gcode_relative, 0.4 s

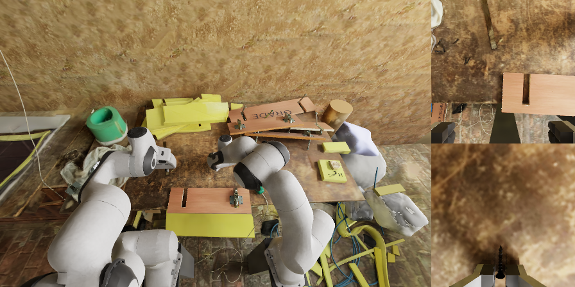R 544 -42 13, 0 0 -100, 73 -68 0, 9. L 332 308 328, 2 1 -100, 0 -100 -1, 78. Camera -117 35 1091, 62 -2 -79, -4 -100 -1

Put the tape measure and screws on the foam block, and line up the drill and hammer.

T1 G91 G1 X-0.3 Y-0.3 Z17.0 A0.0 B0.1 C0.0 S3.1
